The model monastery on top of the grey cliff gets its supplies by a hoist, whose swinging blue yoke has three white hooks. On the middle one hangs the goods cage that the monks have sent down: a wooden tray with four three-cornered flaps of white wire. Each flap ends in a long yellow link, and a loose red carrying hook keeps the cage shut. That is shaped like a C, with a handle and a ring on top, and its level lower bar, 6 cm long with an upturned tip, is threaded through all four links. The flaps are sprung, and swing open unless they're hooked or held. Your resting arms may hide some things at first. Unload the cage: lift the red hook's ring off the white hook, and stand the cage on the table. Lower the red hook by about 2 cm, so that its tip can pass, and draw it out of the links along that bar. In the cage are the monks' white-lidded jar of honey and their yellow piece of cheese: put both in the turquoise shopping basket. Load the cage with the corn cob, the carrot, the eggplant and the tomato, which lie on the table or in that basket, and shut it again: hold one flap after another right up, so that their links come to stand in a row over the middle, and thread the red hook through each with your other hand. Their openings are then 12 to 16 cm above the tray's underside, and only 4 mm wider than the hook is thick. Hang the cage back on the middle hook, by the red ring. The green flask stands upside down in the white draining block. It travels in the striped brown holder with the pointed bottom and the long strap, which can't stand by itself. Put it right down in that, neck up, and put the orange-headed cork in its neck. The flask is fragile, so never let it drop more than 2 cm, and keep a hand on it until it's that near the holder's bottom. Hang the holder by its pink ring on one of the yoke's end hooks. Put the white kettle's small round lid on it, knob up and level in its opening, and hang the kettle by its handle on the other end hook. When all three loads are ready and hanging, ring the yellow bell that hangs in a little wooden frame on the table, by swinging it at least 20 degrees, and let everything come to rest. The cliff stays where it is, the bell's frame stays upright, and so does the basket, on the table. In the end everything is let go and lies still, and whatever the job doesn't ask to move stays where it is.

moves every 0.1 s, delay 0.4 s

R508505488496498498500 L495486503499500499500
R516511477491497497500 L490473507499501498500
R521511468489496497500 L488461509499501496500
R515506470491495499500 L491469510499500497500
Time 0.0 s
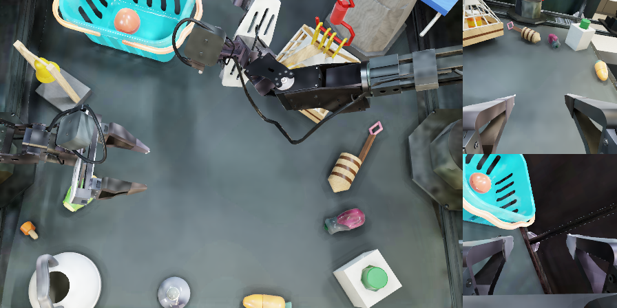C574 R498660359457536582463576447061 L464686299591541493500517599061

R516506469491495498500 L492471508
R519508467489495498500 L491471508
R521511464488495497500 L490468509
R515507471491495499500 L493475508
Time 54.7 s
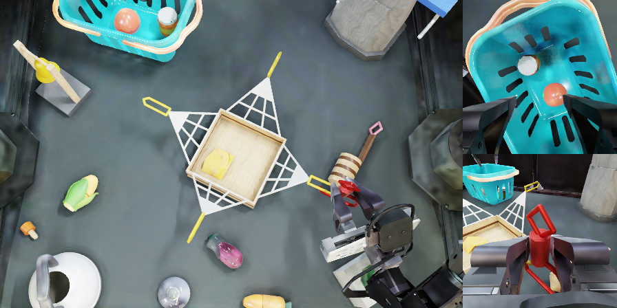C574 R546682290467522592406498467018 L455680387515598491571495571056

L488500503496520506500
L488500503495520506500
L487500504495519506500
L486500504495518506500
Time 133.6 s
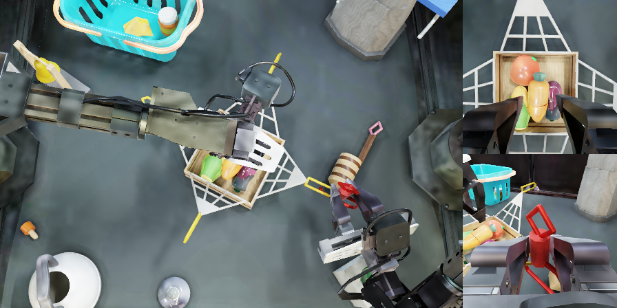C574 R546682290472521594404500471018 L503688310513596526411499546038

L491490485519508491495
R497490500499500501490 L491492484518510490493
R496481500498500502490 L490493484517511490500
R496477500498499503490 L490494484516513489495
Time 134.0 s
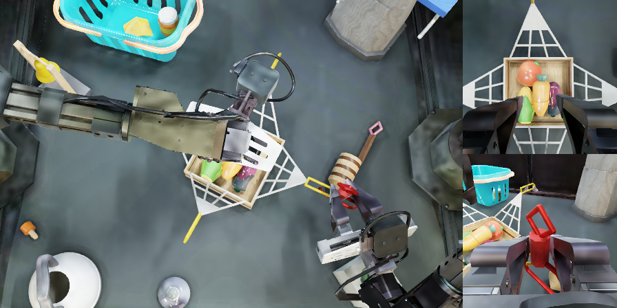C574 R546682289472521594404500472018 L502681309519591538412498548036

R496477500499499503490 L490494485516514489500
R492476503 L491494483514515489495
R489475506 L490495484514516490500
R484475509 L490495483513517490494
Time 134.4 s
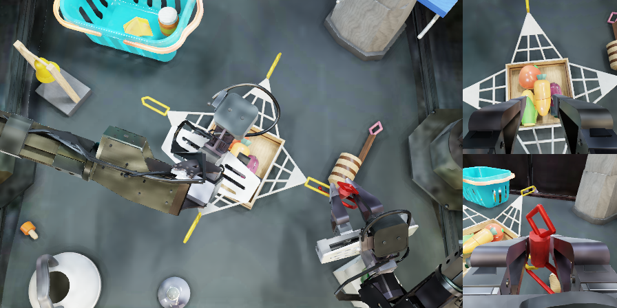C574 R545678289472521594404499472018 L498680304534578553418497557029

R481475511 L490496483512518490500
R477477512 L489497482510519490495
R474479513 L489497482509520490500
R469488515497499499490 L488498482508520491494
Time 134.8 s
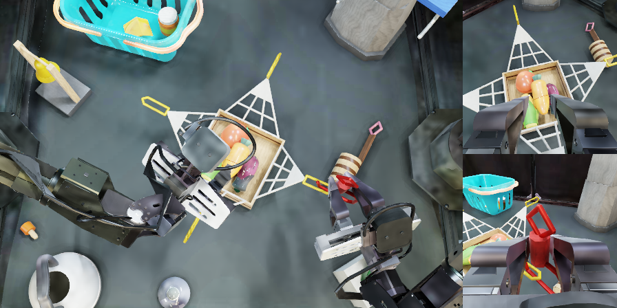C574 R542670291471521594404499471018 L494679299553563557429497570022

R467494515497499496490 L488498480507521491500
R466498516496499496490 L487498480505521492494
R465500517497499495490 L487499479505521493500
R465500517497500495490 L487500479504522494500
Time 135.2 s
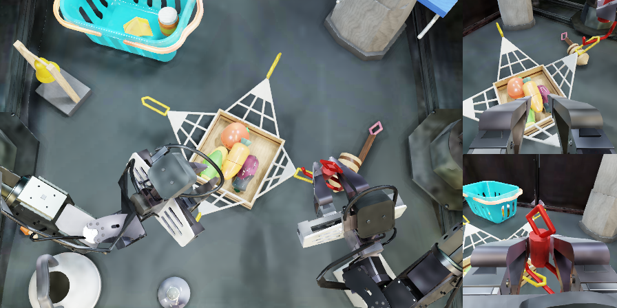C574 R533665295472521594404501471018 L490678294572550548446498584016

R465500518497500496490 L486501478503522494500
R465499518496500496490 L487503482502521495500
R466499518496499496490 L488506486502521496500
R478499511497499498490 L490519487502516498490
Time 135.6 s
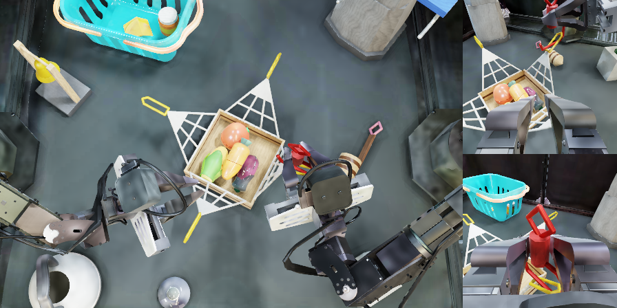C574 R522665301474527593405508471018 L486676287586541530468499595010

R492498503 L491532489503511500490
R499497498 L493536490504507501500
R499498498 L495537493504505501500
R499498498 L497534495504503501500
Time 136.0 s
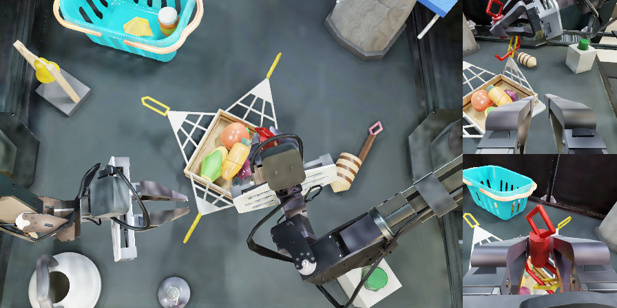C574 R512665308476532592405512471018 L482677281594534508491502600000

R499498498 L499530498503501501500
R499497498 L499527498503501501500
R499498498 L498523498503501501500
R499497498 L498520499503501501500
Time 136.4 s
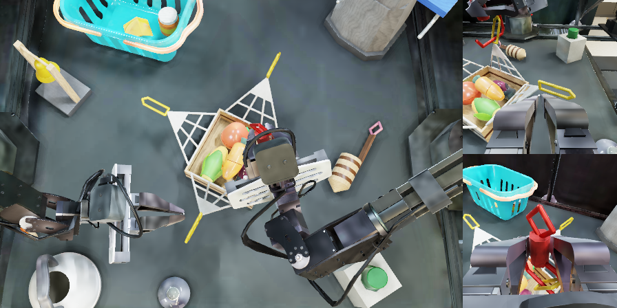C574 R512665308476532592405512471018 L480687279594534503497502600000

R499498497 L498518499
R499498498 L498517500
R499497498 L498515500503500501500
R499497498 L500509501502499501500
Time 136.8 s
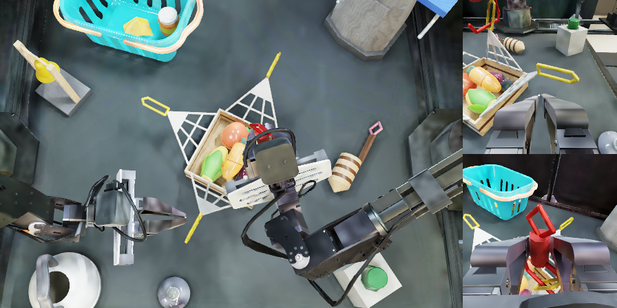C574 R512665308476532592405512471018 L480693279594534502497501600000

R499497498 L502505501501499501500
R499498498 L502503501
R499497498 L502503501
R500497498 L502502500
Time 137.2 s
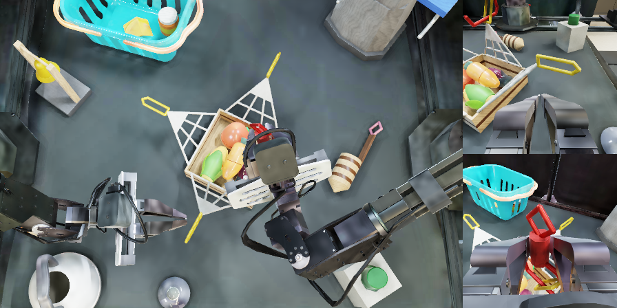C574 R512665308476532592405512471018 L480696279594534503497501600000

R500497498 L502501500
R499497498 L502501501
R500498498 L502502500
R500497499 L502502500
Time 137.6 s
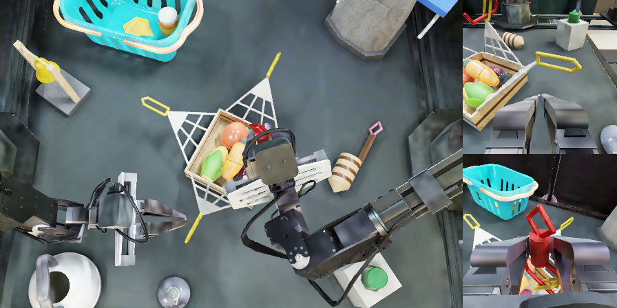C574 R512665308476532592405512471018 L480696279594535502497501600000

R499498498 L502501501
R500497499 L502501500
R499497498 L503501501
R500497499 L502502501
R500497499 L502502500
R500498499 L502501501
R500497499 L503501501
R500497499 L502502500
R500498498 L502502500
R500499498 L502501500
L502501500
L502501501
L502502501
R500498504 L517502501
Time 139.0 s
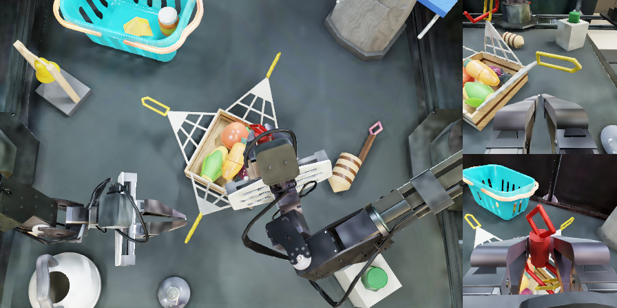C574 R512665307475532591405512470018 L480696279594535502497501600000

R500497507 L532503502
R500497508 L531505505
R501501506 L522492511501499499500
R501504503 L515478514
R501505503 L512471515501500498500
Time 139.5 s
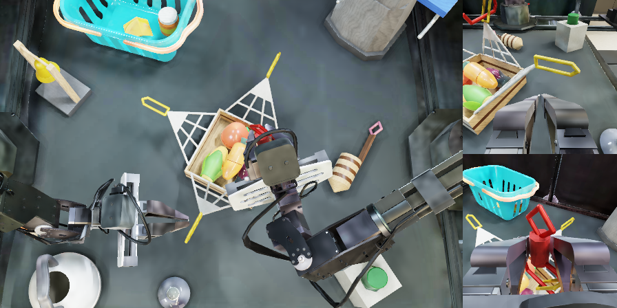C574 R512664307474532591405511469018 L484696278594535502498501600000

R501505503 L516472522
R501505503 L518477529
R501505503 L515484525
R501505504 L517493528500498500500
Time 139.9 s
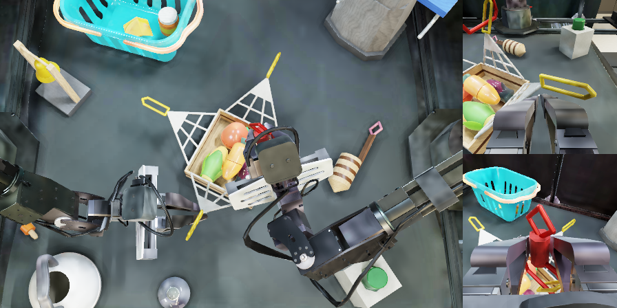C574 R511663307474532591406510469018 L490691282594535502497500600000

R501505503 L518501529
R501505504 L516503527
R501505504 L515507525
R501505504 L514511520
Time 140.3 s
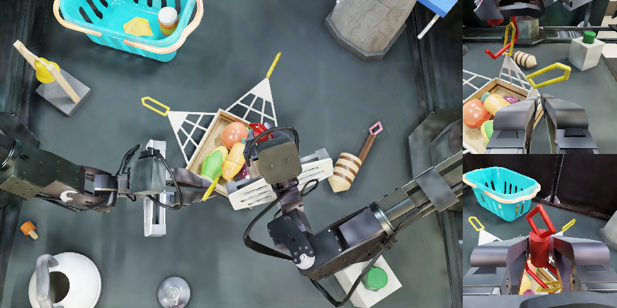C574 R511663307474532591406510469018 L494686291594534502497500600000

R501505503 L513510518501500501500
R501505504 L511509516
R501505503 L510507513
R501504502 L509507511
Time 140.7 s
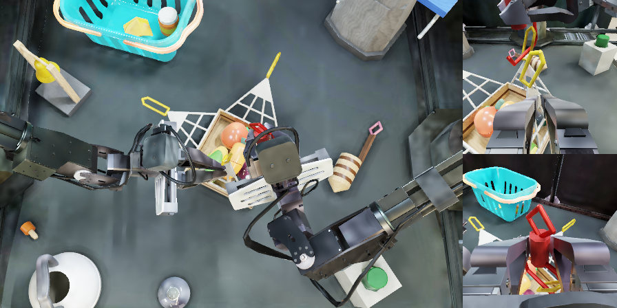C574 R511663307474532591406510469018 L498687299594534503497501600000

R501503502 L508507511
R501502502 L508506510
R500501502 L508505510
R500501502 L506506509
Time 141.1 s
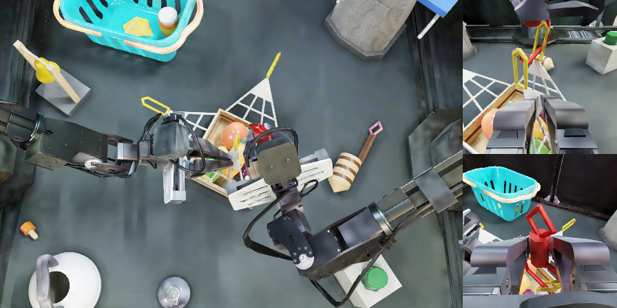C574 R512664307474532591406511469018 L501688304594535503497500600000

L505505509
L502505508
L500505507
L500505507
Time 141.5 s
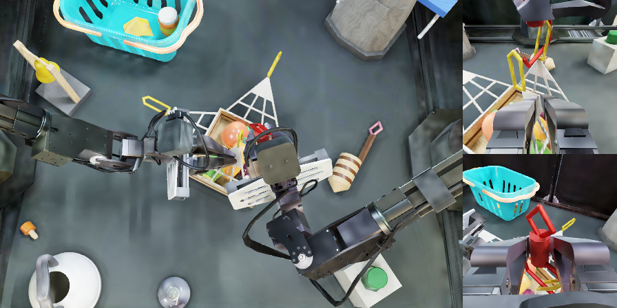C574 R512664308475532591405511470018 L502689304594534501499500600000

L500505507
L500505507
L500505506
L500505506
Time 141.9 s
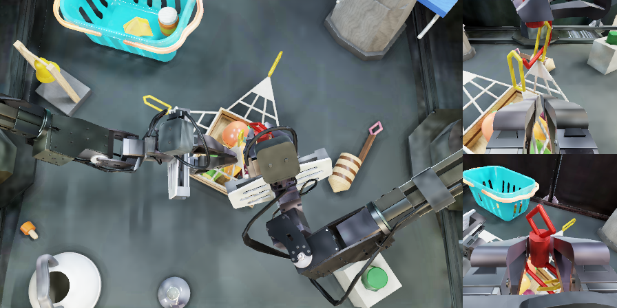C574 R512664308475532591405511470018 L502689304594534501499500600000

L500506507
L500506506
L500506506
L500505505
L500505506
L500505505
L500505505
L500505506
L500505505
R497498504499499500490 L500505505
R494497506499498501490 L500506505
R495497506 L500506506
R496495506 L500506505
R496494505499498501490 L500505505
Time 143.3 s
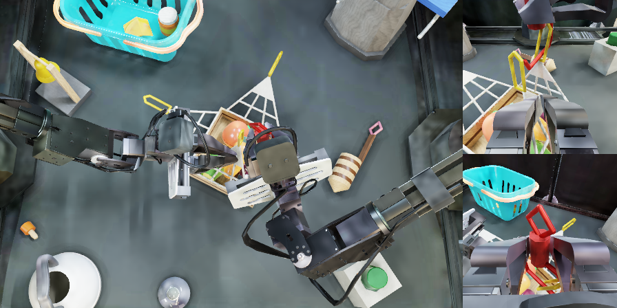C574 R511665308475532591405511470018 L502689305594534502498500600000

R495494506 L500506505
R494495507499498502490 L500506505
R497495506 L500505505
R499494503 L500505504
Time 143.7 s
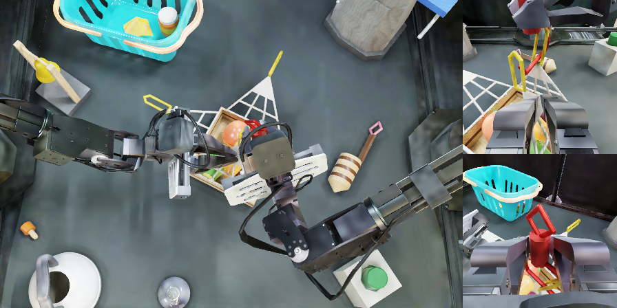C574 R509665309473533590406511468018 L502689305594534502498500600000

R501496500 L499505505
R501498497499500500490 L499504504
R501498498 L499505504
R501497498 L499505504
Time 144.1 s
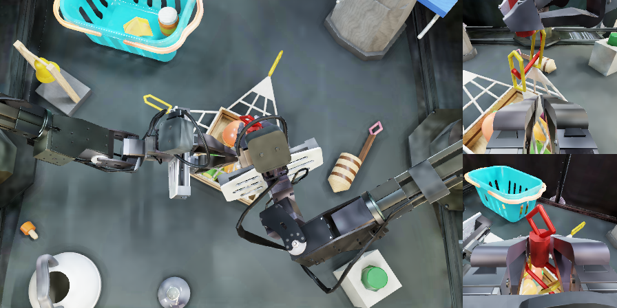C574 R508665311471533590406510466018 L502689305594534502498500600000

R500497499 L499504504
R501497499 L500504504
R500498499 L499505504
R500497499 L499505504
R501498498 L499505504
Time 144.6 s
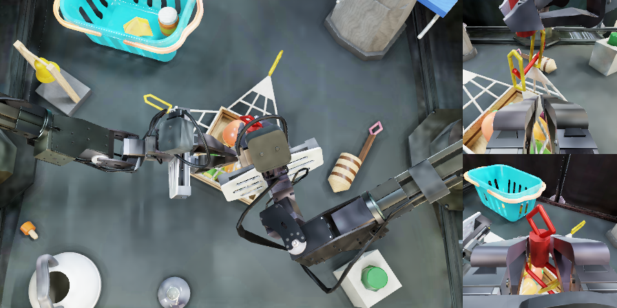C574 R508665311471534590406510466018 L502689305594534502497500600000

R500497499 L499504504
R501497499 L499504504
R500497499 L500504504
R500497498 L499504504
R500497499 L499504503
R500497499 L500503503
R500498499 L499503504
R500498499 L499503504
R500497499 L499503504
R500497499 L499503504
R500497499 L499504504
R500497499 L499503503
R500498499 L500503503
R500498499 L500502503
R500497499 L500502503
R500497499 L500503503
R500498499 L500503503
R500499499 L500502503
R500499499 L499502503
R500499499 L499503503
L500502503
R500499499 L500502503
L500502504
L499502503
L499502503
L500503503
L500501503
L500503503
L500502503
L499503503
L500502503
R501498499500499501490 L491498496
R502497499501497502490 L483494488
R502499499501498501490 L472487488500499502500
R502503500500500500490 L467478486501501501500
R501504502 L485473498505503503500
R501504502 L504473509509505506500
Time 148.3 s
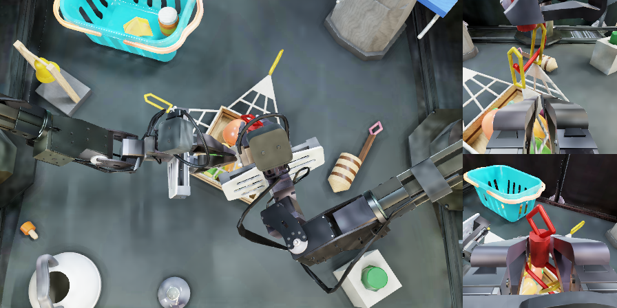C574 R509664311470534589407509466018 L500690306593536505495500600000

R501504502 L513478513507504506500
R501504502 L519481520507505507500
R501504502 L522486522508507510500
R501504502 L518489518507507508500
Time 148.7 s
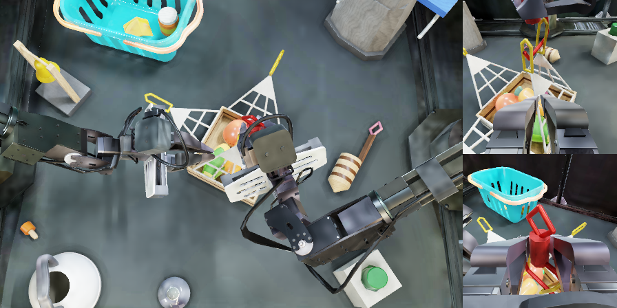C574 R509664310469534589407509464018 L492686307590543507496493600000

R501503502 L518491517503509510500
R501503502 L520490517501512512500
R500503501 L521489519497515512500
R500502502 L520488520492515511500
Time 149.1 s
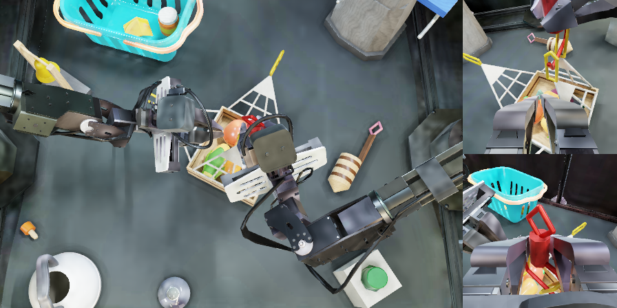C574 R509664310469534589407508465018 L497684318584554507501485599000

R501503502 L520488519490517509500
R501503502 L521488518490520507500
R500502502 L520489518490521504500
R500502501 L520487517490521501500
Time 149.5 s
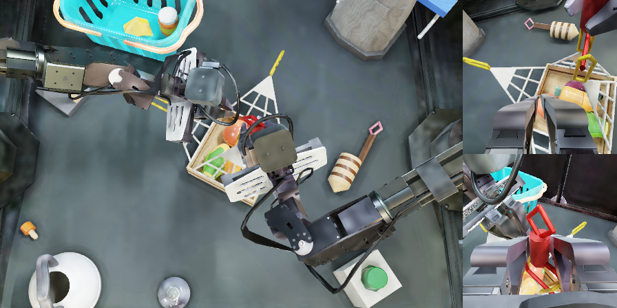C574 R509664310469534589407508465018 L501685327572569494519488597000

R500502502 L519487515490522498500
R500502502 L518487514491522495500
R500502502 L516486513491522492500
R500502502 L516486511492522491500
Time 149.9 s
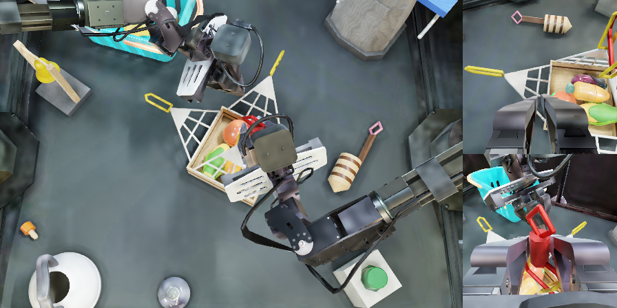C574 R509664310469534589407508465018 L506685337561573470541503591000

R500502502 L515486507493522489500
R500501501 L513487504494523488500
R501501502 L511488501495522487500
L510489499496521486500
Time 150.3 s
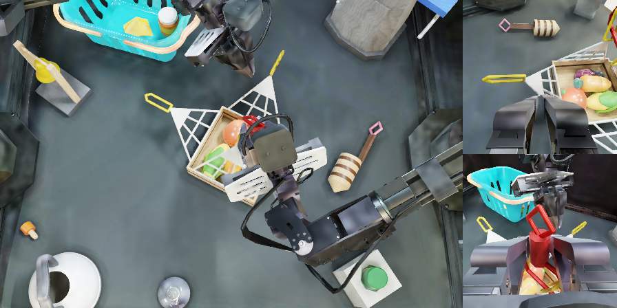C574 R509664310469534589407508465018 L511686345554566447563510577000

L509501499498513489500
L508515497500507493500
L509522497501503495500
L509513496501502496500
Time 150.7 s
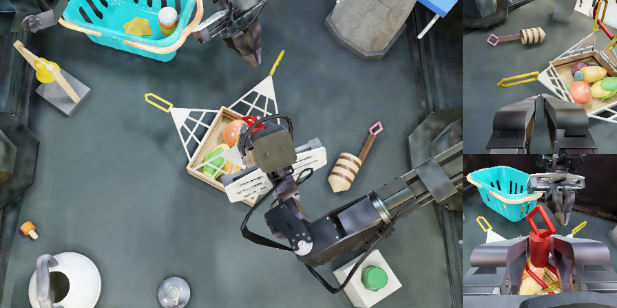C574 R509665310469534589407508465018 L513688349546555431580507559000

L511512487501502496500
L513514478501503496500
L514517472501504497500
L515495466501504497500
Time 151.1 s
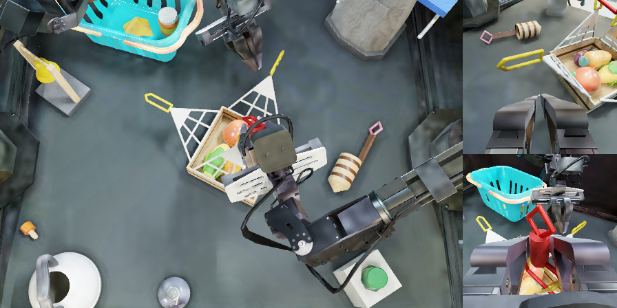C574 R509665310470534589407509465018 L514699351545553428583505556000

L516471463501504496500
L514463468501503496500
L509450471501503495500
L502443472501503495500
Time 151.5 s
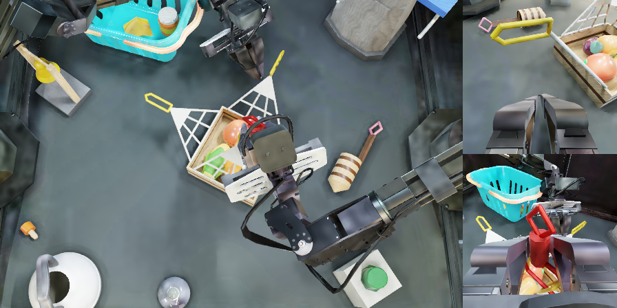C574 R509665310470534589407509465018 L516707349546553429582504557000

L501448476502503495500
L497454467502503495500
L492458458501504495500
L494463460501504495500
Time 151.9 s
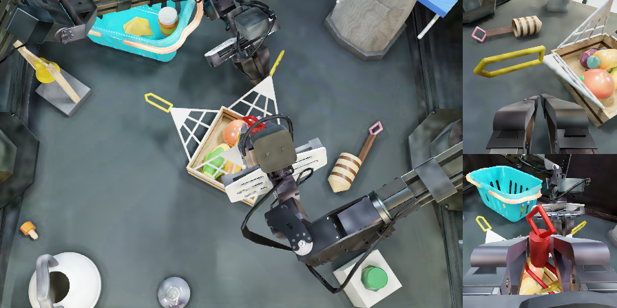C574 R509665310470534589407509465018 L517700343546553429582505556000

L493468456502504495500
L489474453502504496500
L491475457501504495500
L492480460501504495500
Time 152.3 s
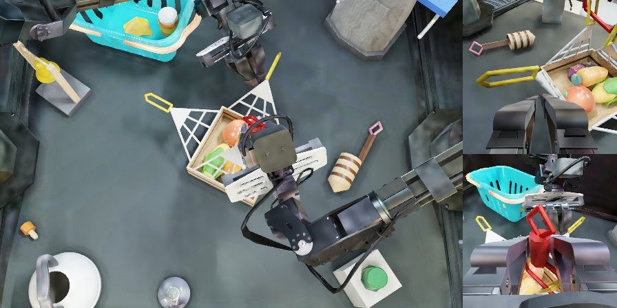C574 R509665310470534589407509465018 L514692337546553429582504557000

L493485463501503496500
L494486468501503496500
L496487470501504495500
L497487472501504495500
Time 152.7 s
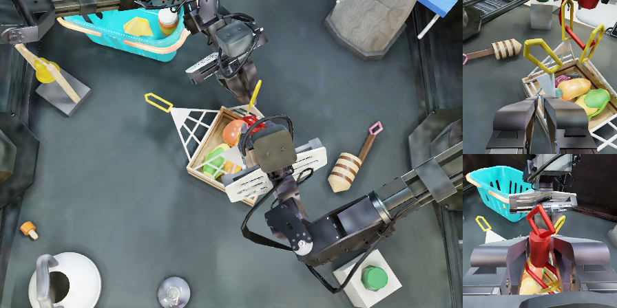C574 R509665310470534589407509465018 L509691328546554429583504556000

L498486474501503496500
L499486475501503496500
L499486477501504496500
L499486475500505496500
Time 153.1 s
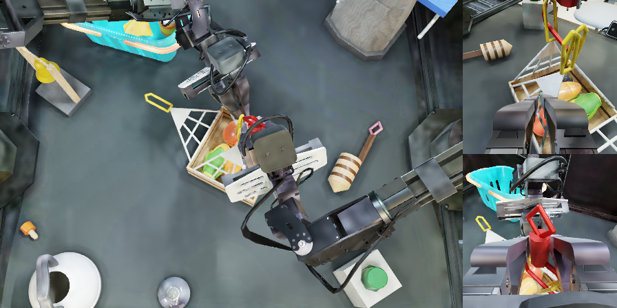C574 R509665310470534589407509465018 L506693322546554430582503557000

L500487477500505496500
L501487478500505497500
L501488480501505497500
L500491482501505498500
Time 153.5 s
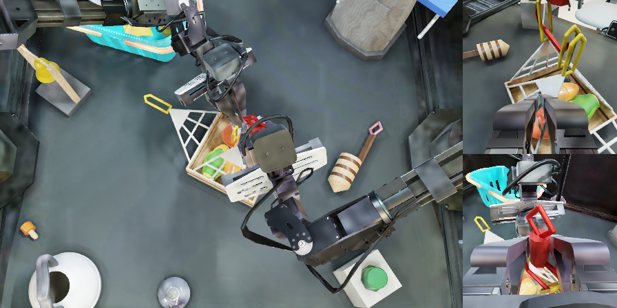C574 R509665310470534589407509465018 L506693321548554430582503558000

L501490482501505498500
L501490482501505498500
L500489482501505498500
L500490482501505498500
L501490482501505498500
L500491482501505498500
L501490482501505498500
L500489482501505498500
L501490482501505498500
L501490481501505498500
L501490482501505498500
L501490482501505498500
L501490482501505498500
L501490482501505498500
L500500500500500500500
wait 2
L500499497
L500499497
L500499497
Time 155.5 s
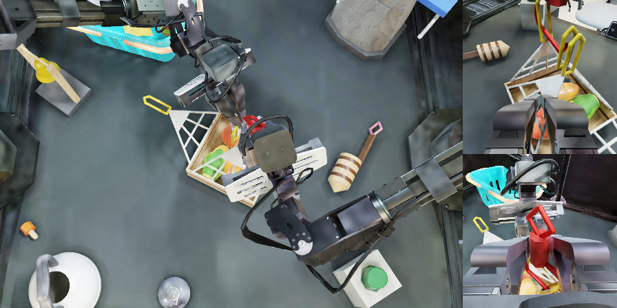C574 R509665310470534589407509465018 L505693321548554430582502558000

L500499497
L500499497
L501498498
L501498498
L500499498
L500499498
L501498498
L501498498
L501498498
L500499498
L500499498
L501498498
L501498498
L500499498
L500499498
L501498498
L501498498
L500500498
hold
L500499499
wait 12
R497501497
R494500495501500500490
R495499495
R496498496
R493496501
R489496504
